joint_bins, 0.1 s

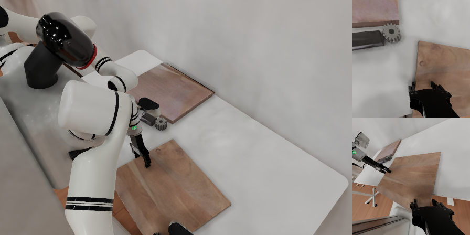R joints -44 84 -110 -73 121 50 -88, 53 -319 13, 42 45 -79, 17 -89 -42, 59. L joints -70 -113 158 78 -64 -56 -84, 212 -40 23, -2 -20 -98, -10 -97 20, 59. Camera -174 -562 894, 52 47 -71, 68 -73 1

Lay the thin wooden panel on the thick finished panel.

128 129 128 128 129 130 126 255 128 127 127 128 127 128 128 255
